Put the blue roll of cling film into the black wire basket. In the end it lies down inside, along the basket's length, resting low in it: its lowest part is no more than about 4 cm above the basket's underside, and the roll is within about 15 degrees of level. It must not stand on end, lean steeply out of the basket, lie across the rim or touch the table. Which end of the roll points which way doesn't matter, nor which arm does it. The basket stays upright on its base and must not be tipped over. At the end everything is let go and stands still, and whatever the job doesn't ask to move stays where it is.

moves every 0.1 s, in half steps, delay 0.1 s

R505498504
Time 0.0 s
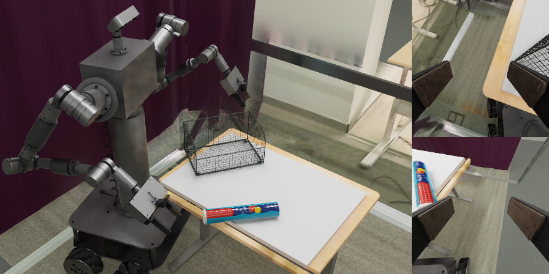C534 R476783530573562471462501407078e338759585 L551782738554582480467498406078e445776784

R513496510502496501500
R539492527504490505500
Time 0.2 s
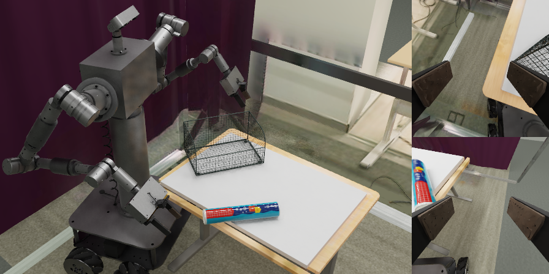C534 R476784531572564472463501407078e341761584 L551782738554582479467498406078e445776784

R562486544504484508500
R585482560503478510500
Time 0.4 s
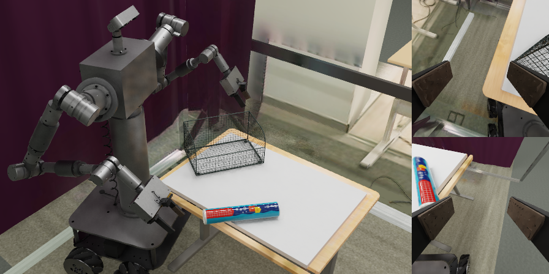C534 R480783534571566475466501406078e346765581 L551782738554582479467498406078e445776784

R598482569505474514500
R606484575504472515500
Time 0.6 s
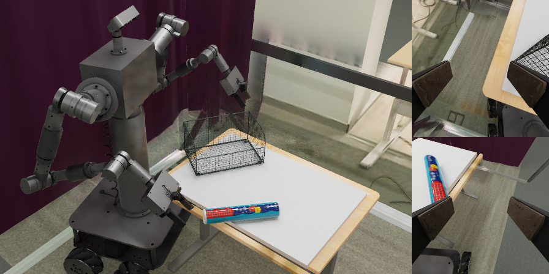C534 R489781541569570483474501403078e359772574 L551782738554582479467498406078e445776784

R607488574502474514500
R607494574502474514500
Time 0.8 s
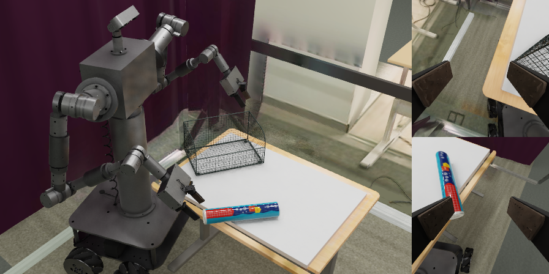C534 R500781549566575490484501401078e377778567 L551782738554582479467498406078e445776784

R606498575501472516500
R604502574499472514500
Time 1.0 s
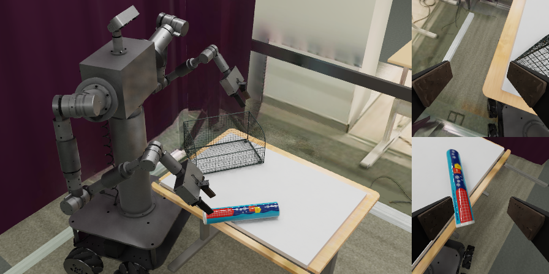C534 R513782558560580499496502400078e398779562 L551782738554582480467498406078e445776784

R603506573499472514500
R586510562499478514500
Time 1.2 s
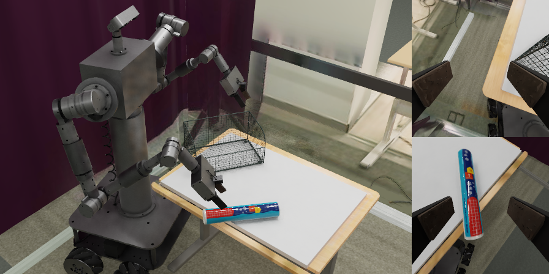C534 R524783566554584505506502400078e412778561 L551782738554582480467498406078e445776784

R573508553497482510500
R546506532498488506500
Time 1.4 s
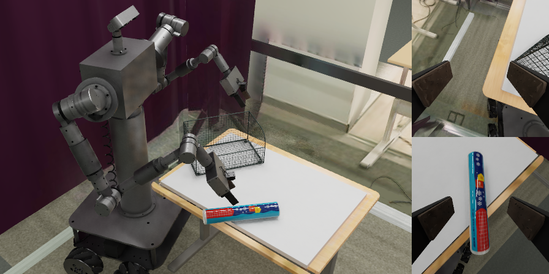C534 R530784570551586507511501401078e420776561 L551782738554582480467498406078e445776784

R522500517500494503500
R510498507
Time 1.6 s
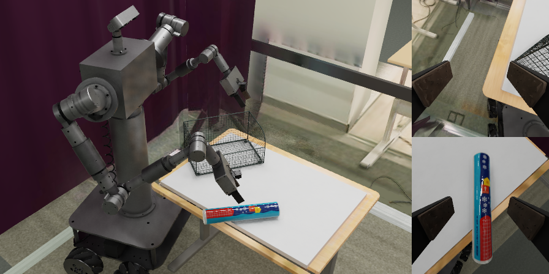C534 R534785574549587508515501401078e425774561 L551782738554582480467498406078e445776784

R505498504
hold
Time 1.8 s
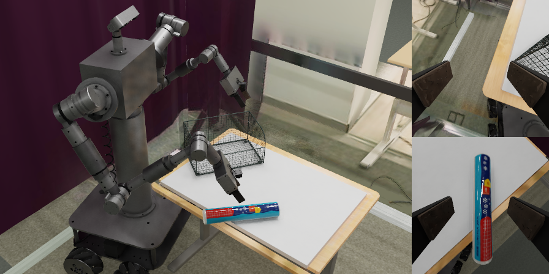C534 R534785574548587508515501401078e426774561 L551782738554582480467498406078e445776784

hold
R506502499
R510506500
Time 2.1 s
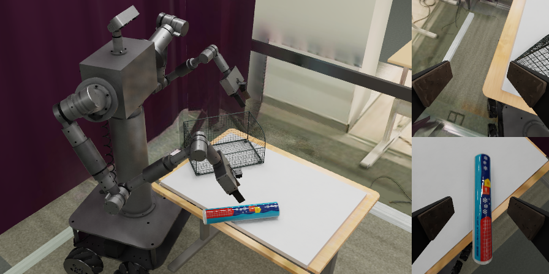C534 R534785573548587508515501401078e426774561 L551782738554582480467498406078e445776784

R517526498500498497500
R522544497
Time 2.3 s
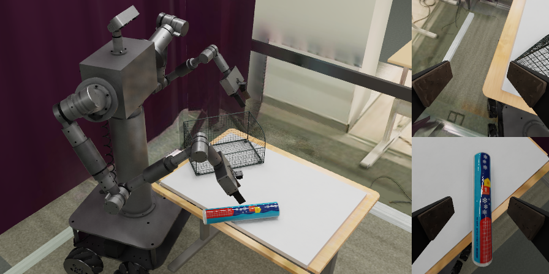C534 R536786573549587508515501401078e425774561 L551782738554582480467498406078e445776784

R516556499
R507564500
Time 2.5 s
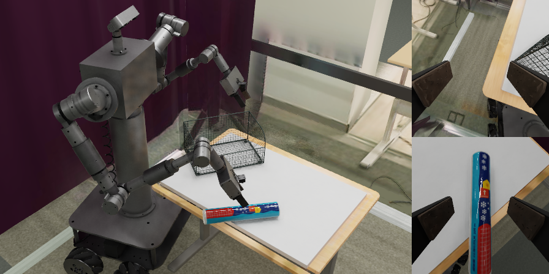C534 R538791572549587508516500401078e424775561 L551782738554582480467498406078e445776784

R503564500
R502562501
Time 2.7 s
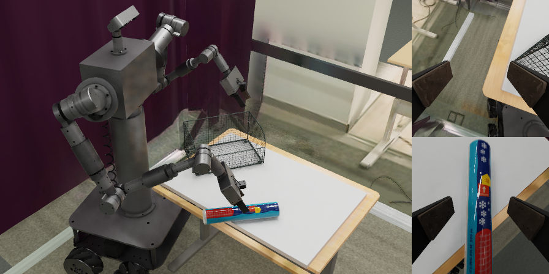C534 R539800572549587508516500401078e420776561 L551782738554582480467498406078e445776784

R502554501
R500544500
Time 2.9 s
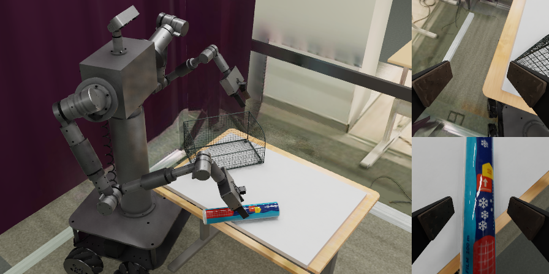C534 R539805572549587508516500401078e418777562 L551782738554582480467498406078e445776784

R502530501
R500522503
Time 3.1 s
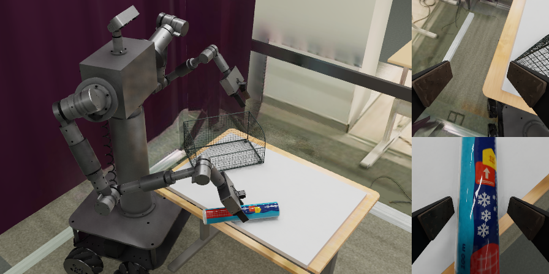C534 R539809572549587508516500401078e417777562 L551782738554582480467498406078e445776784

R502512501501500498492
R502506501501500498492
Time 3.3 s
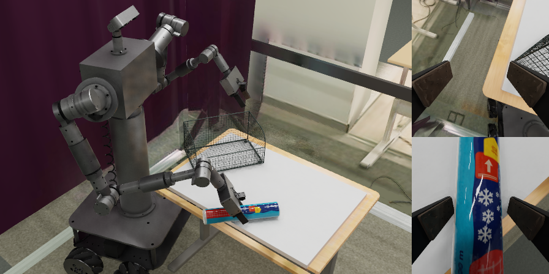C534 R539811572549587508516500401075e416777563 L551782738554582480467498406078e445776784

R502502501501500498460
R502500501500500500460
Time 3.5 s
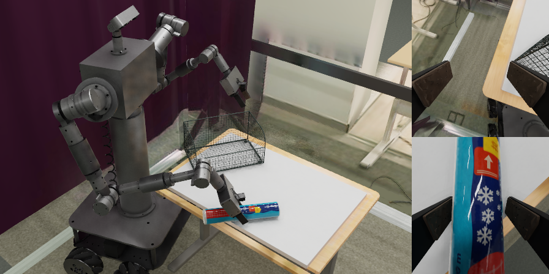C534 R538812572550586508516500401064e415778563 L551782738554582480467498406078e445776784

R502498501500500500460
R503498500501500498460
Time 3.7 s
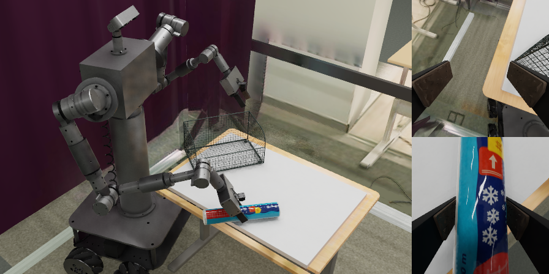C534 R538812572550586508516500401057e415778563 L551782738554582480467498406078e445776784

R503500500500500500460
hold
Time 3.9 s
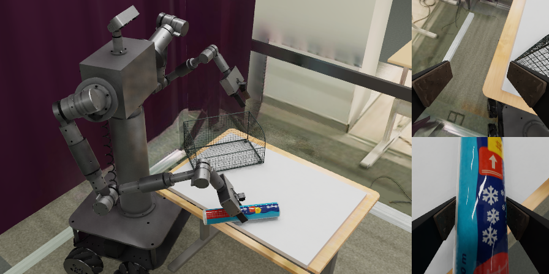C534 R539812572550586508516501401057e415778563 L551782738554582480467498406078e445776784

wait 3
R500494500
R500486500
R499456502
R499428502
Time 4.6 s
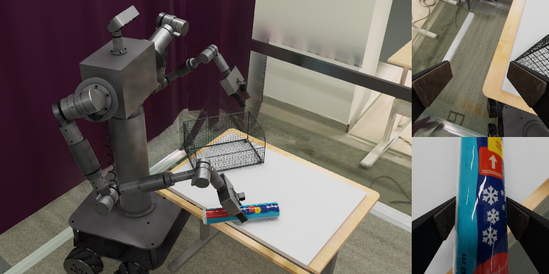C534 R537810573547588508516501401057e417777563 L551782738554582480467498406078e445776784

R499400522500498497490
R497382540
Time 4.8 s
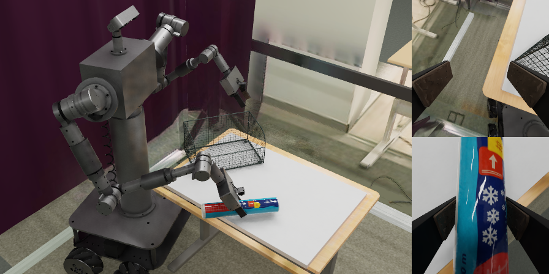C534 R537802574548588508516501401057e420776563 L551782738554582480467498406078e445776784

R492374577500496497490
R488374606500494500490
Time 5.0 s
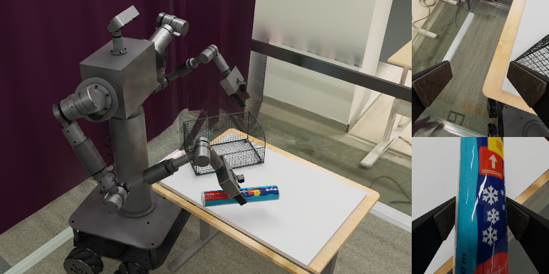C534 R536786580548587508516500401057e428774564 L551782738554582480467498406078e445776784

R486388625500494500490
R484404631500494497490
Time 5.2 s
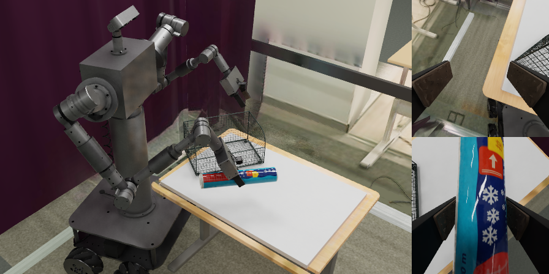C534 R535774594548587509518501402057e435771570 L551782738554582480467498406078e445776784

R483438632500492497490
R483466632501492498490
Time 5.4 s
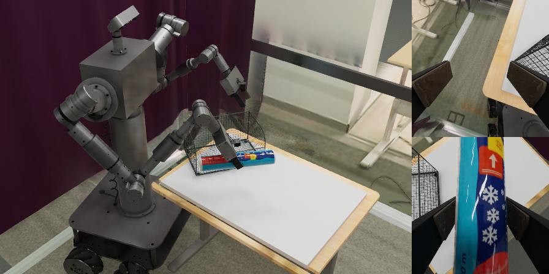C534 R533768605548587510520500402057e440769575 L551782738554582480467498406078e445776784

R480486633500494500490
R480496633500494500490
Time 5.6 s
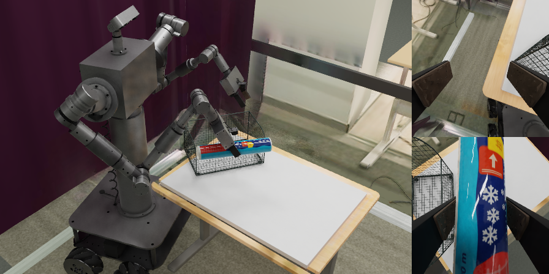C534 R531765619548587511522501402057e442767582 L551782738554582480467498406078e445776784

R480498633500494500490
R480496633500494500490
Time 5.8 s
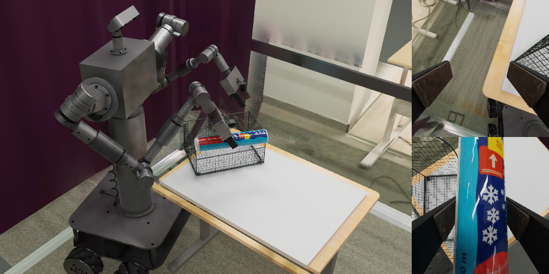C534 R529765633547587512524501403057e443766589 L551782738554582480467498406078e445776784

R479496630501492498490e515478549
R479496630501492498490e519474544
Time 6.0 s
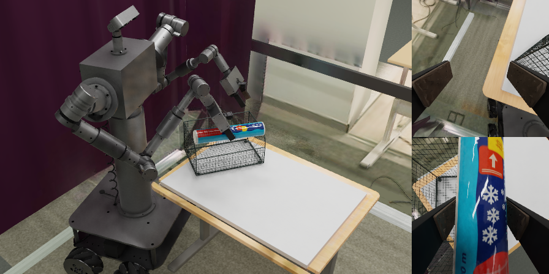C534 R526765651547587514526501404057e444763597 L551782738554582480467498406078e445776784

R484496608
R486496592498496499490
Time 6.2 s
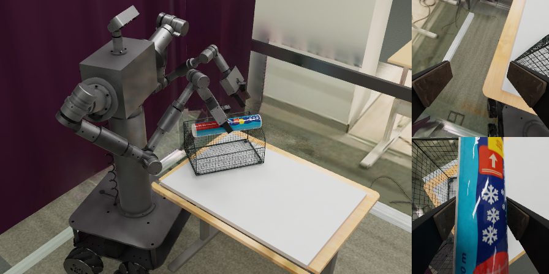C534 R524765663547587515528501404057e445761601 L551782738554582480467498406078e445776784

R492498557
R495498526e517490498
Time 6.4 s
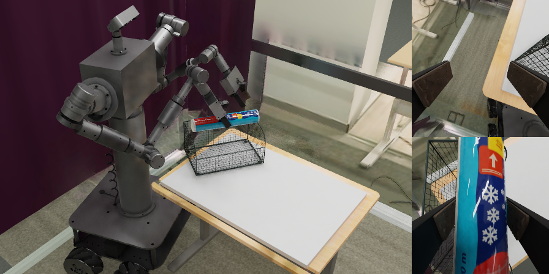C534 R523765669547587515529500404057e446759604 L551782738554582480467498406078e445776784

R497498510e516494489
hold
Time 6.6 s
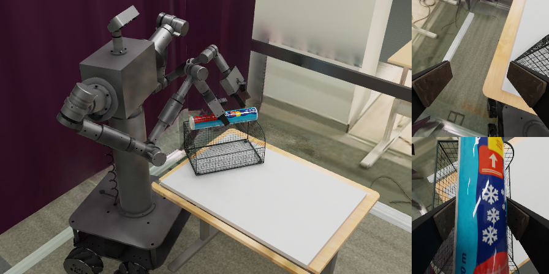C534 R522765671547587515530501405057e447758605 L551782738554582480467498406078e445776784

hold
hold
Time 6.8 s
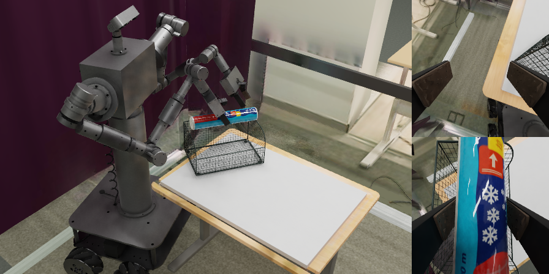C534 R523765671547587515530500405057e447758604 L551782738554582480467498406078e445776784

R500514503
R502528504
R502552501
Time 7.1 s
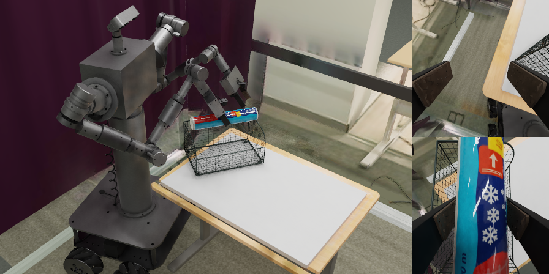C534 R523768672547587515530500405057e446759604 L551782738554582480467498406078e445776784

R502572501
R500582500e481528466
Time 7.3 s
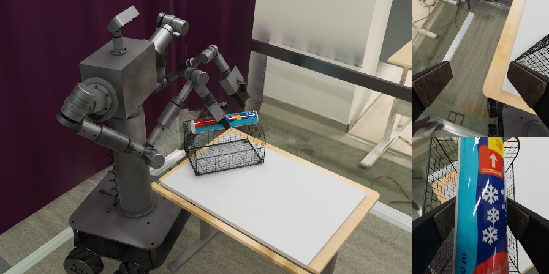C534 R523773672547587515530500405057e444761602 L551782738554582480467498406078e445776784

R498590499e481528458
R502590497
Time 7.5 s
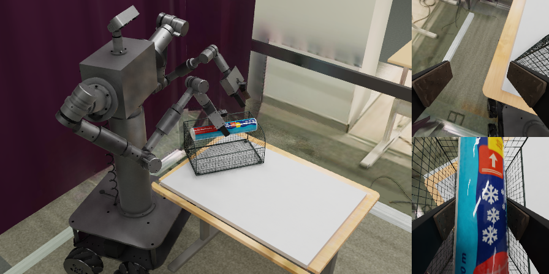C534 R523785672547587515530500405057e441765598 L551782738554582480467498406078e445776784

R501586498
R498578499
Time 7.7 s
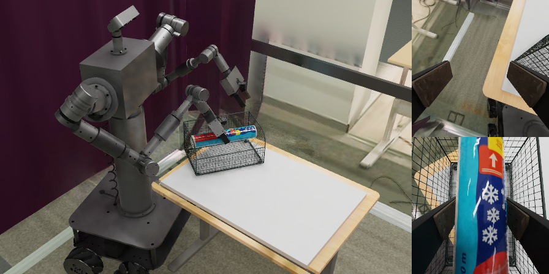C534 R523792672547587515530500405057e439767596 L551782738554582480467498406078e445776784

R498570499e489514472
R498556499e499508472
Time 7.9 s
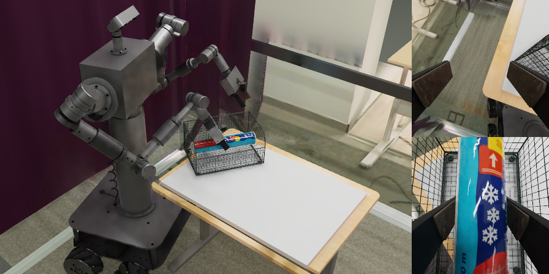C534 R523802672547587515530500404057e437769593 L551782738554582480467498406078e445776784

R500544497
R501530498
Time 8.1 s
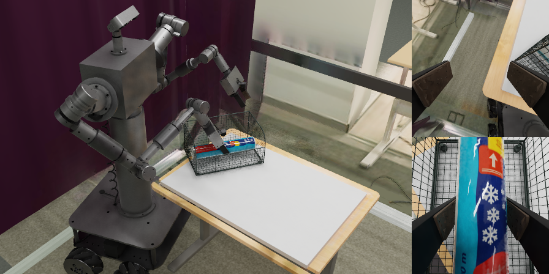C534 R523807671547587515530500404057e436770591 L551782738554582480467498406078e445776784

R500522500
R500512500
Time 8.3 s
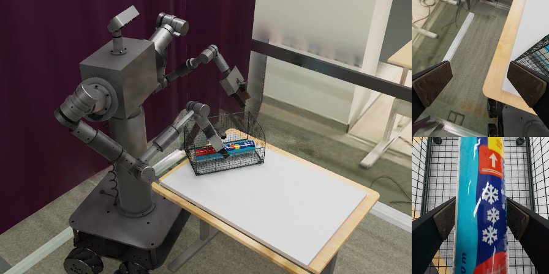C534 R523810671547587515529500404057e436770590 L551782738554582480467498406078e445776784

R500504500e515496484
Re515496484
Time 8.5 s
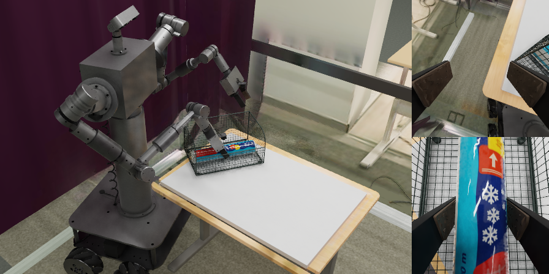C534 R523810672547587515529500404057e436770590 L551782738554582480467498406078e445776784

hold
hold
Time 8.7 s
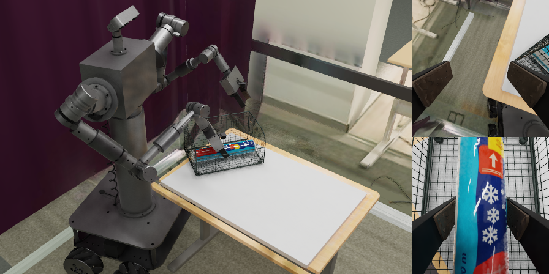C534 R523810672547587515530500404057e437770589 L551782738554582480467498406078e445776784

hold
R501500498500498500522
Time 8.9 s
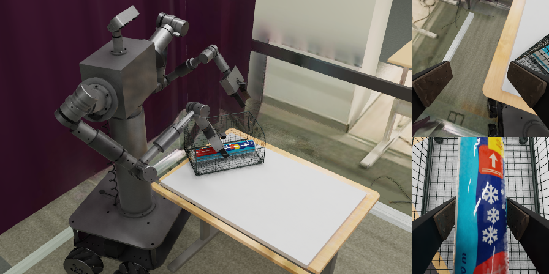C534 R523810672547587515530500404057e437770589 L551782738554582480467498406078e445776784

R500500500500498500522
R500500500500500500514
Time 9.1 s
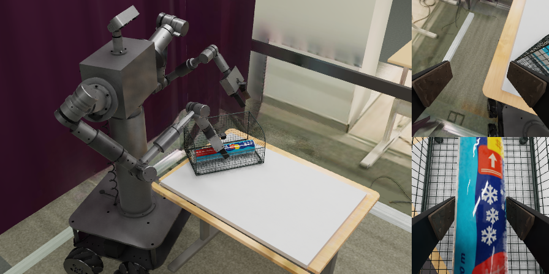C534 R523810672547587515530500405071e437770589 L551782738554582480467498406078e445776784

hold
hold
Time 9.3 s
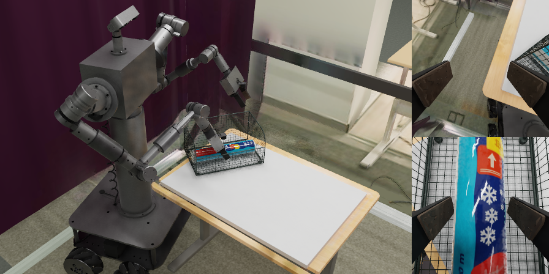C534 R523810672547587515530500405078e437770589 L551782738554582480467498406078e445776784

hold
R500494500
R500488500
R500460500
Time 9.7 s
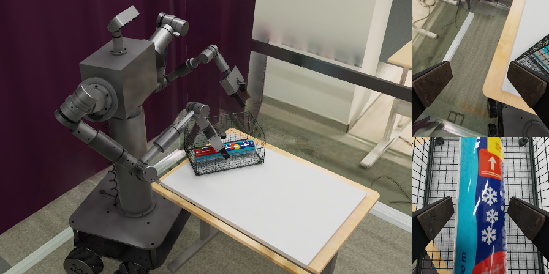C534 R523808672548587515530501405078e438769589 L551782738554582480467498406078e445776784

R500434500
R502408501
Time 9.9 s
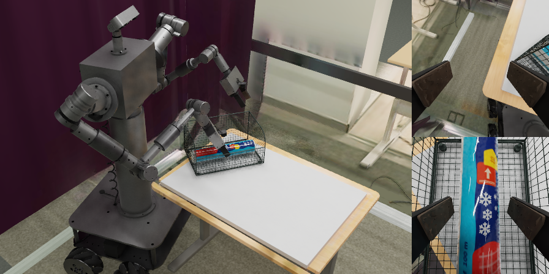C534 R524804671547587515530500405078e439768589 L551782738554582480467498406078e445776784

R502392501
R502386501
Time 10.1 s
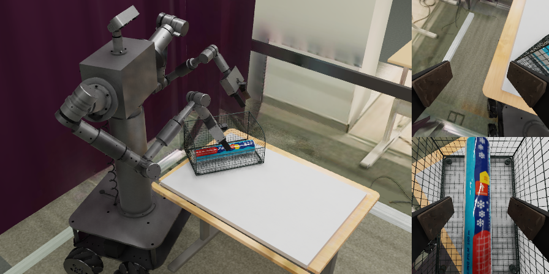C534 R524793671547587515529500404078e443766591 L551782738554582480467498406078e445776784

R502388501
R502404501
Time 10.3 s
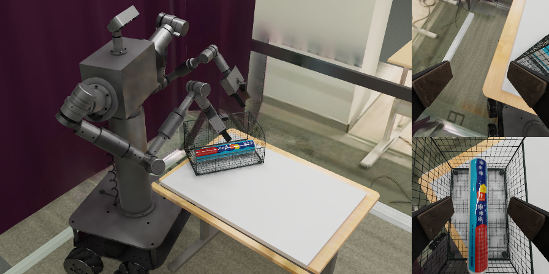C534 R524781671547587515529500404078e448762593 L551782738554582480467498406078e445776784

R500420503
R500450503
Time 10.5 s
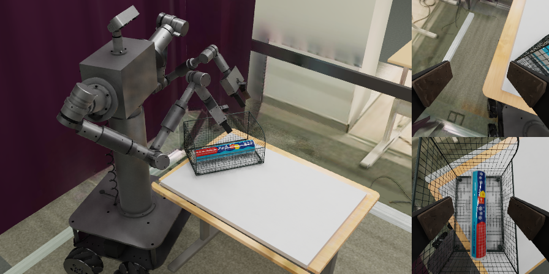C534 R524771671548587515529500404078e452758595 L551782738554582480467498406078e445776784

R499478502e498496516
R500492500e492502514
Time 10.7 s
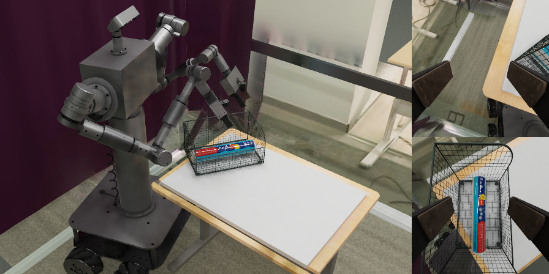C534 R525766671548586515530500405078e453756597 L551782738554582480467498406078e445776784

hold
hold
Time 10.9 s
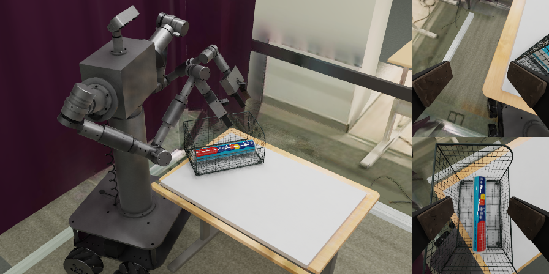C534 R524766671548586515530500405078e452757598 L551782738554582480467498406078e445776784

hold
hold
